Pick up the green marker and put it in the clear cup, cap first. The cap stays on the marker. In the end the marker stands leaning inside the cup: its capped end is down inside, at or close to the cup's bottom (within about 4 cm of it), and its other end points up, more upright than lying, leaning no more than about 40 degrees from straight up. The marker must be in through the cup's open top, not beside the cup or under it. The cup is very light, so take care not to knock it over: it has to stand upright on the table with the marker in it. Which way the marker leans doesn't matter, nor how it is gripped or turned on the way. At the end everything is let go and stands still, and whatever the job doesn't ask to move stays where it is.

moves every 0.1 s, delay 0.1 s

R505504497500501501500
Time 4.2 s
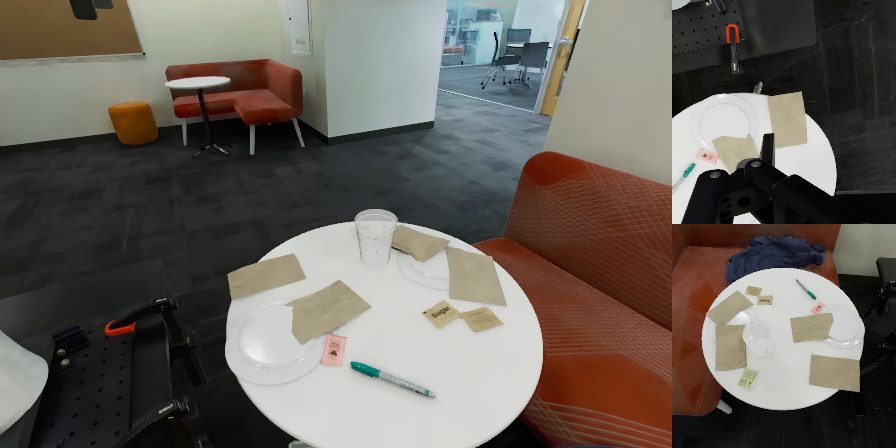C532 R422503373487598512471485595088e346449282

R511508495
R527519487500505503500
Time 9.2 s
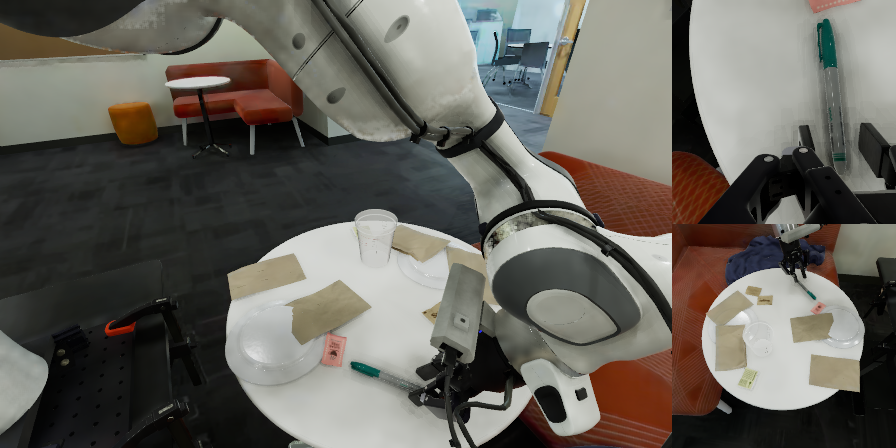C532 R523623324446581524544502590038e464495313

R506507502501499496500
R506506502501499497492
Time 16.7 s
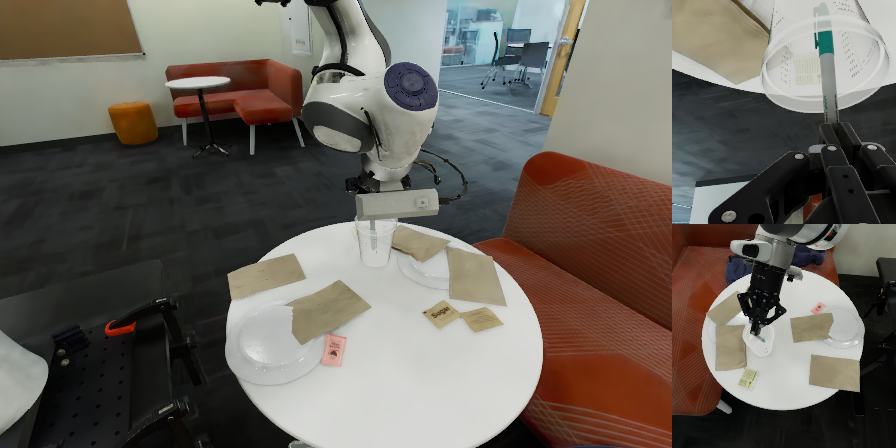C532 R514591413494578563400499491009e448465321

R503512504
R503505505
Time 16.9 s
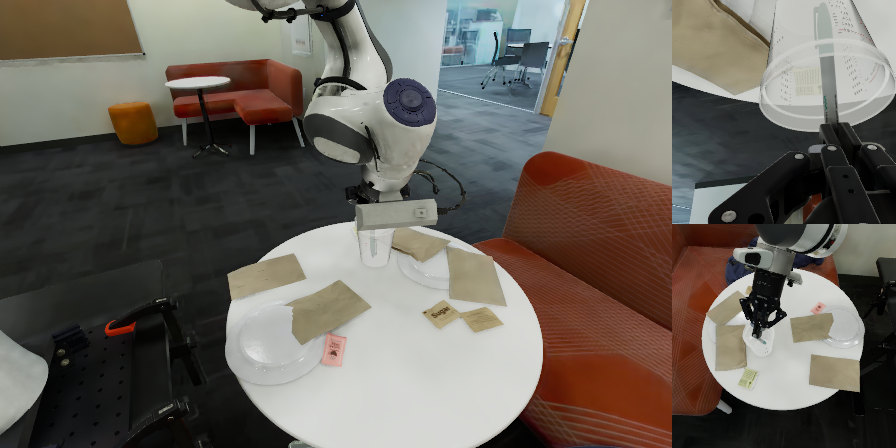C532 R514596413494578563400499491009e450468321

R503500505
R503498505
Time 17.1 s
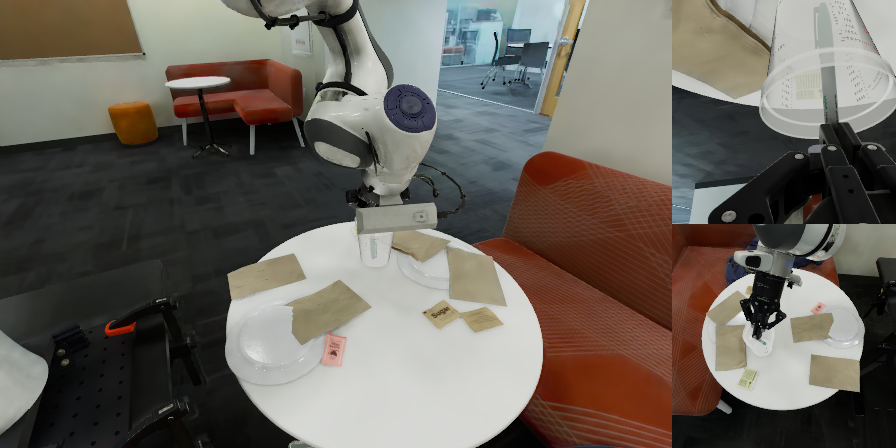C532 R514597413494577563400499491009e451469321

R502497504
R502497504
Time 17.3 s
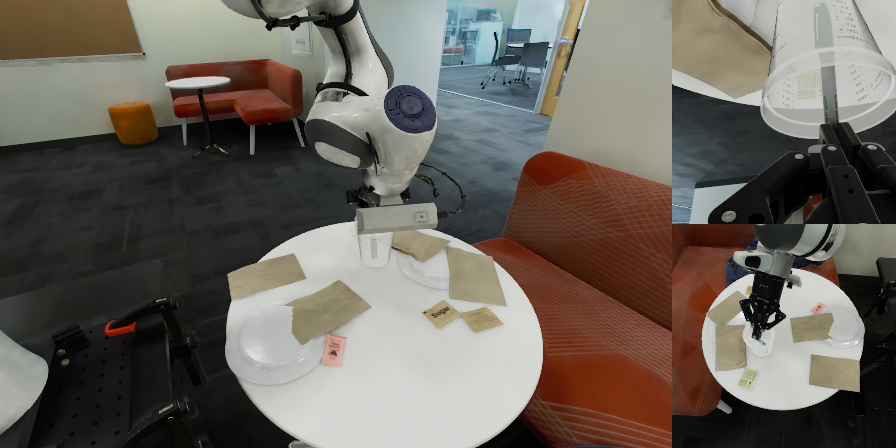C532 R514597413494577563400499491009e451469321

R501498503
hold
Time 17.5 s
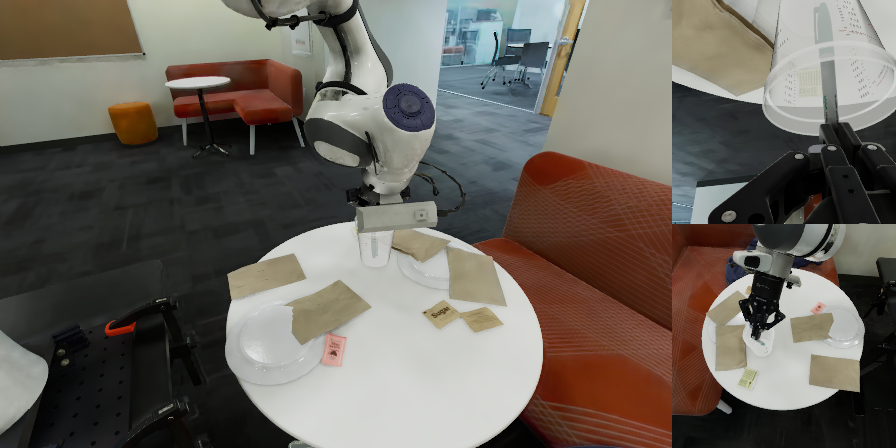C532 R514597414495577563400500491009e451469321

hold
hold
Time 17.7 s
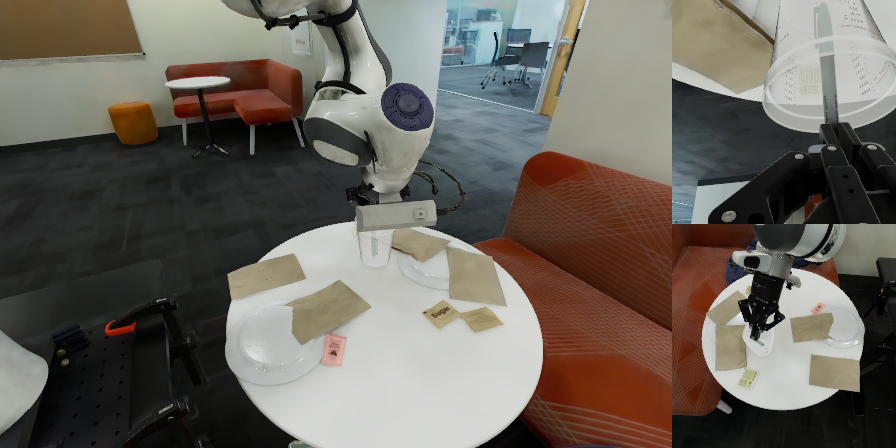C532 R514597415495577564400500492009e451469321

hold
hold
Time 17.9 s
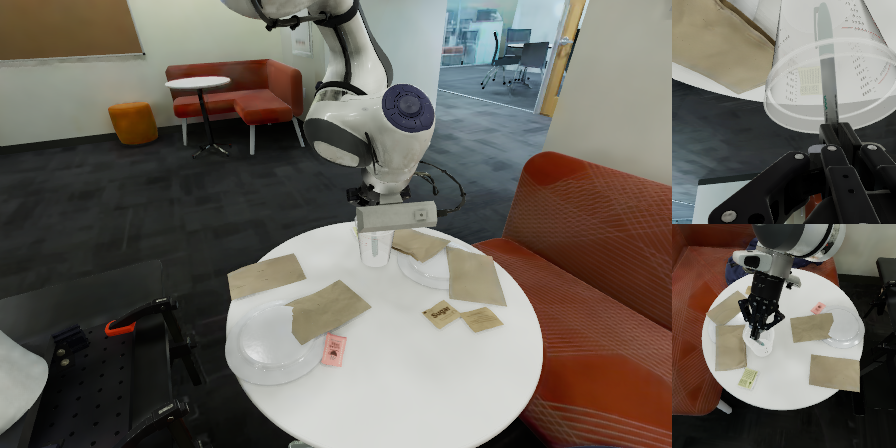C532 R515597414495577564400500492009e451469321

hold
hold
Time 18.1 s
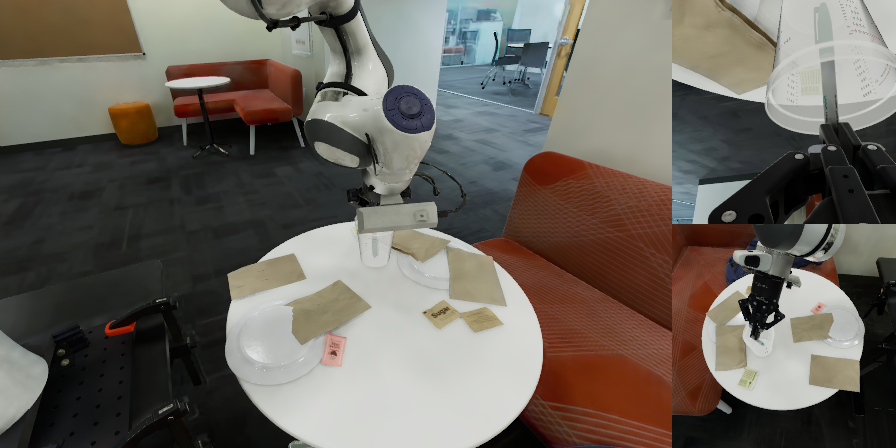C532 R515597414495577564400500492009e451469320

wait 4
R500500499500500500516
R500499499500500500516
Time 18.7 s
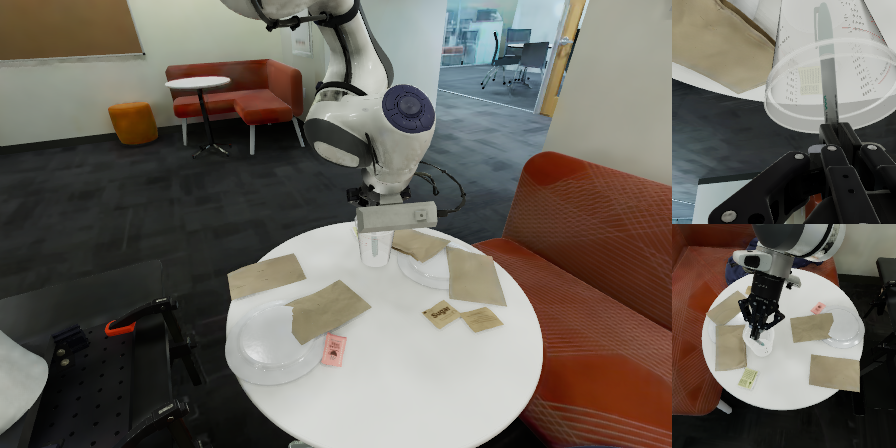C532 R515597414495577564400500492009e451469320

R500499499500500500526
R500499499500500500517
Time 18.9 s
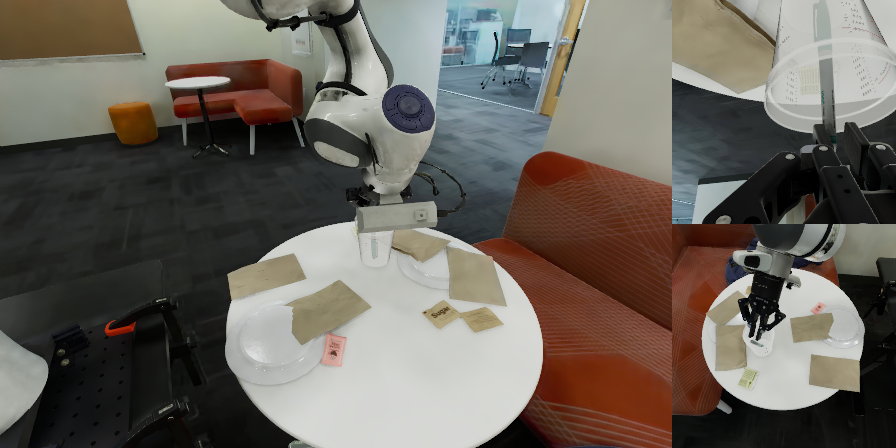C532 R515597414495577564400500492023e451469320

R500496497500500500508
R500493495
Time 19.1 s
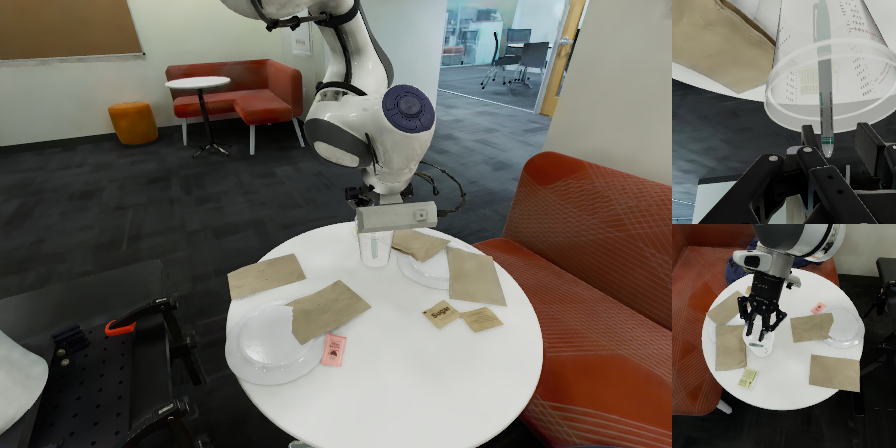C532 R515597414495577564400500492036e451469320

R500483489500500500518
R501474484500500500518
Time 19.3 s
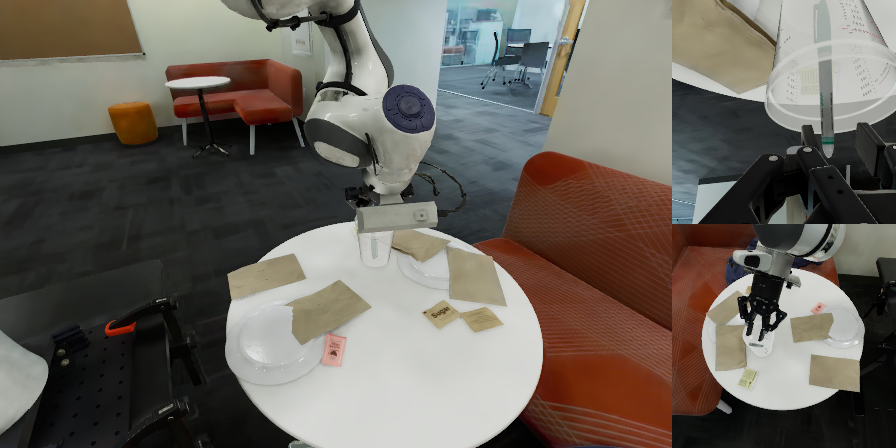C532 R515597414495577564400500492037e451469320

R499458478500499501533
R495447474500499502523
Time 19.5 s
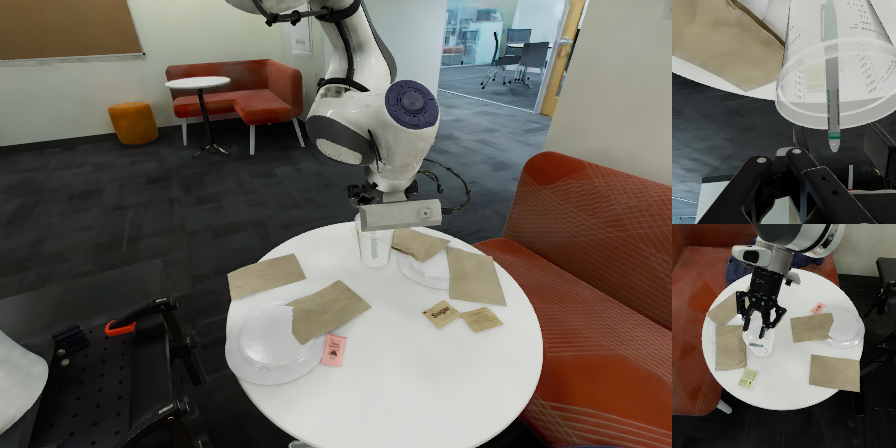C532 R517594413496576564400502493052e450468319

R491441474499499502532
R488440474498499502523
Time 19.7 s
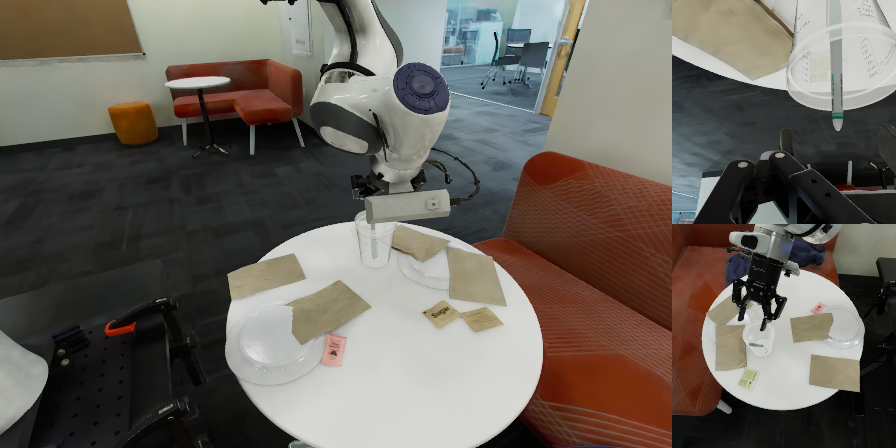C532 R519587410497576565400502492069e448464318

R484452479498500503515
R483464483497500503506
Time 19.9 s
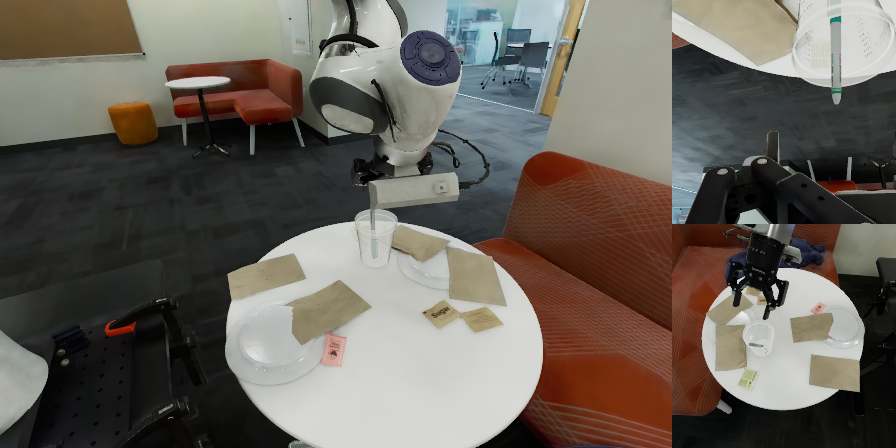C532 R520579408497575566400503492086e444459316

R482481486497500504500
R483492489497500504500
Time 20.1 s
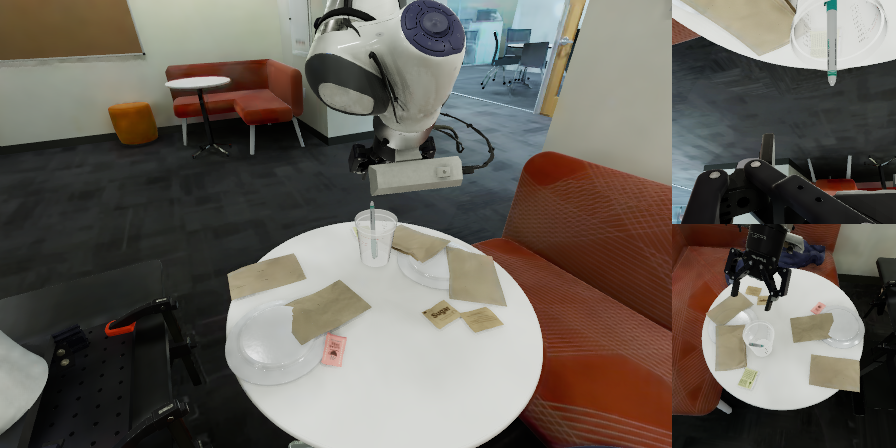C532 R519573407497575566400503492088e440456315

R485498490497500504500
R487500491498500504500
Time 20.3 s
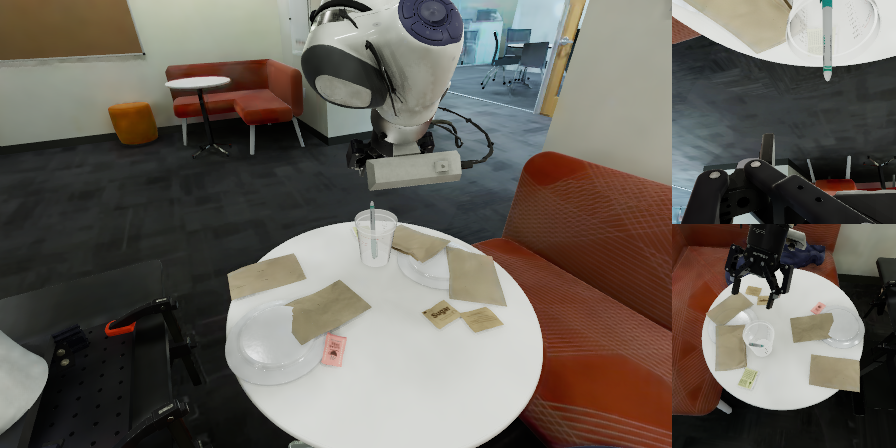C532 R518572406497575566400503492088e439455315

R489500492498500503500
R490499492498500503500
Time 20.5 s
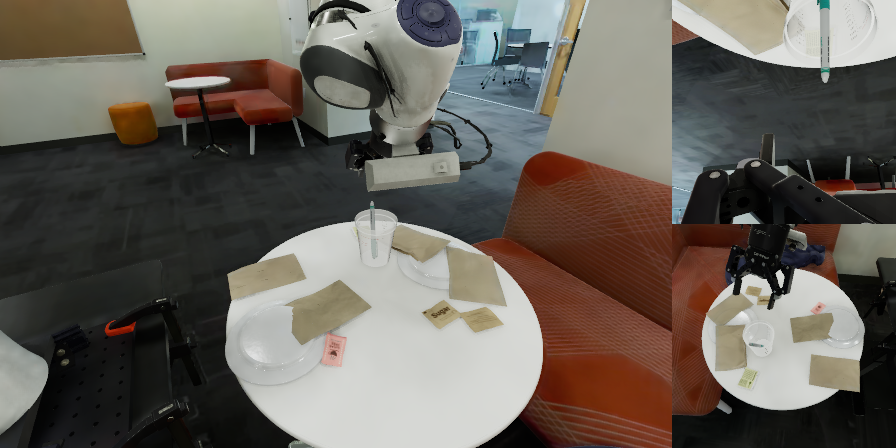C532 R518572406497576565400503492088e439454315

R491498493498500503500
R493498494
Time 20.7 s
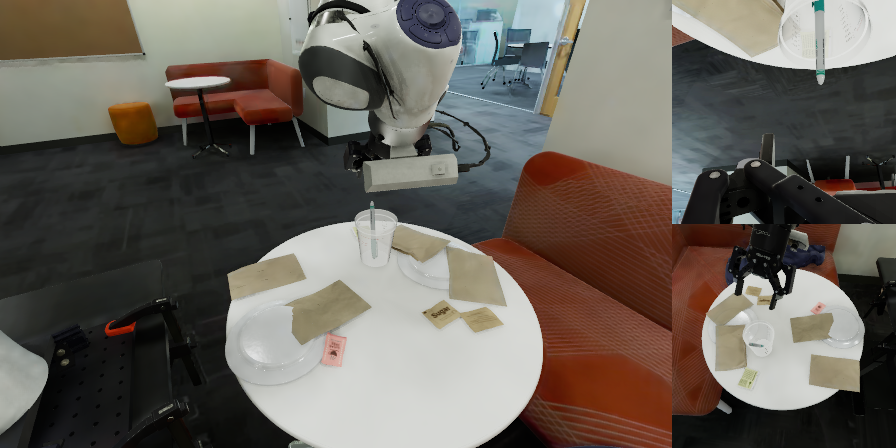C532 R517572405496576565400501492088e438454315

R496498496
R498500497
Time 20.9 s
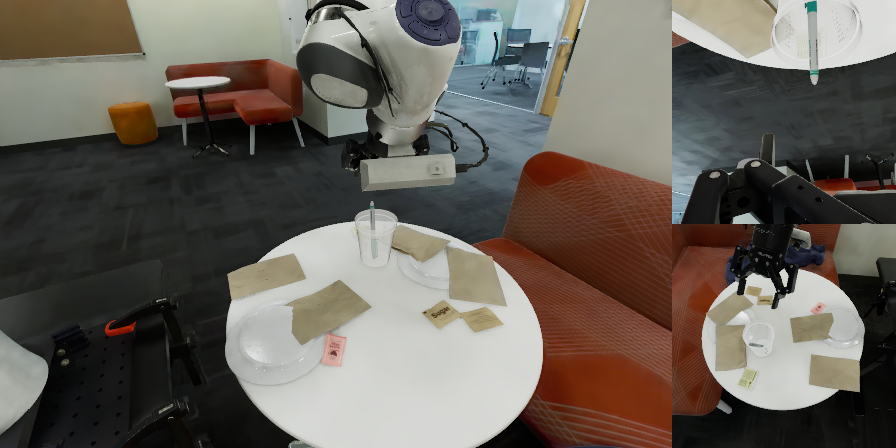C532 R516572405495576565400500492088e437453315

hold
R501502500
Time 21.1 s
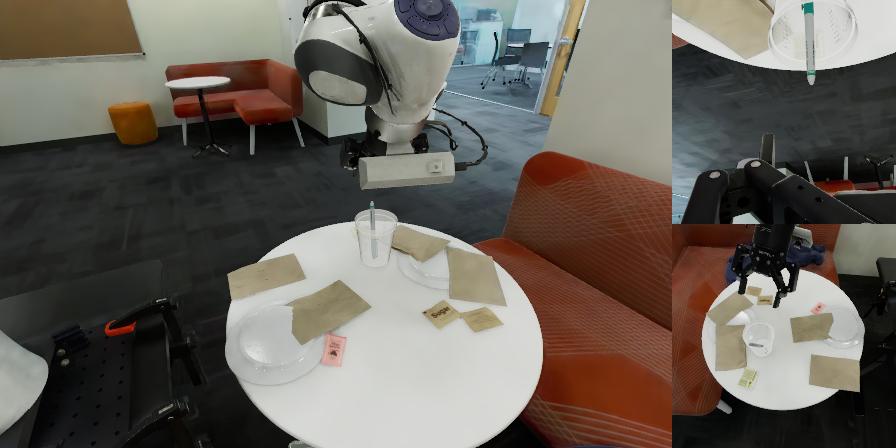C532 R515571404495576564400500492088e437453315

R502502500
R502501501
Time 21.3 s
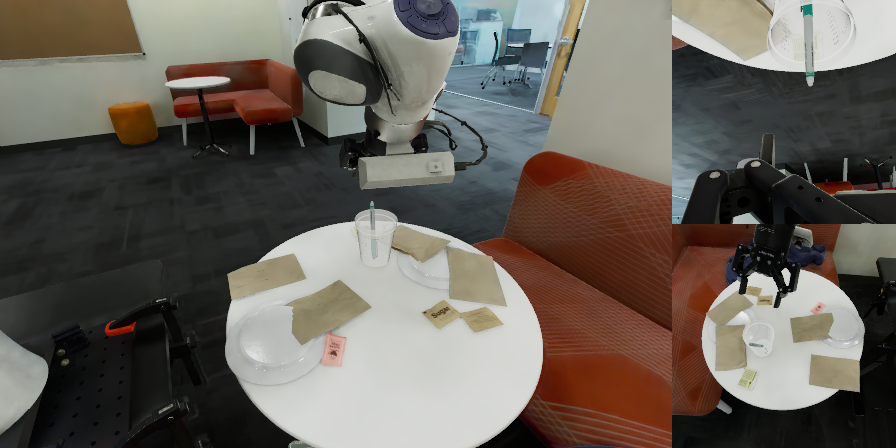C532 R515571404494577564400500492088e437453315

R502501501
R502501502
